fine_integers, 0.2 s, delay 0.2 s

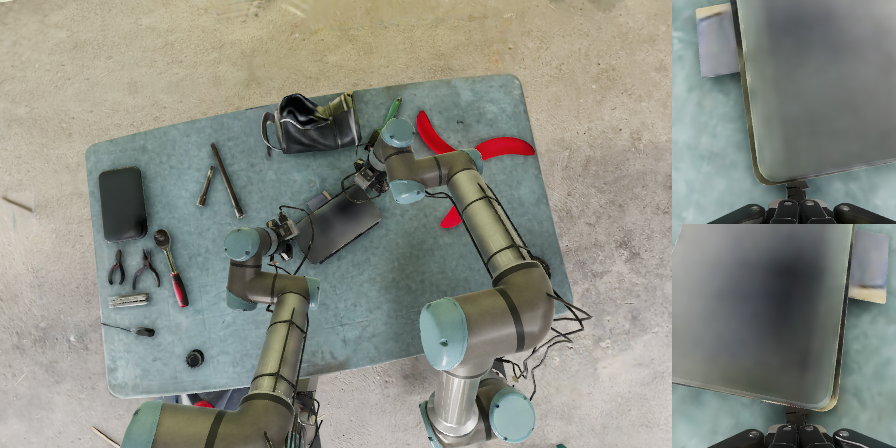R 651 -59 15, -16 22 -96, 81 58 0, 0. L 527 198 16, 7 -26 -96, -96 -27 0, 0. Camera 390 76 1233, 13 -2 -99, -17 -99 0
65058,-5931,1546,-13195,-25705,-1855,37,52724,19833,1600,23587,-17881,3240,0

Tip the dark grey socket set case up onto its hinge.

64681,-5541,2389,-13146,-25718,-1865,40,52916,19260,2510,23532,-17937,3297,0
